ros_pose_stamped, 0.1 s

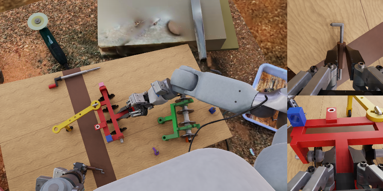R 373 9 204, 0 87 -50, 100 0 0, 18. L 237 196 149, 27 -15 -95, 84 -45 31, 12. Camera 101 9 1213, 30 -11 -95, -35 -94 0
right_pose: {position: {x: 0.3728, y: 0.0091, z: 0.2042}, orientation: {x: -0.612, y: -0.613, z: -0.353, w: 0.354}}
right_gripper: {position: 0.0180}
left_pose: {position: {x: 0.2372, y: 0.1956, z: 0.1485}, orientation: {x: 0.847, y: 0.508, z: 0.077, w: 0.137}}
left_gripper: {position: 0.0121}

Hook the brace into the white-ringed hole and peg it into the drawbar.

right_pose: {position: {x: 0.3729, y: 0.0090, z: 0.2042}, orientation: {x: -0.612, y: -0.613, z: -0.353, w: 0.354}}
right_gripper: {position: 0.0000}
left_pose: {position: {x: 0.2358, y: 0.2167, z: 0.1909}, orientation: {x: 0.854, y: 0.488, z: 0.099, w: 0.147}}
left_gripper: {position: 0.0000}
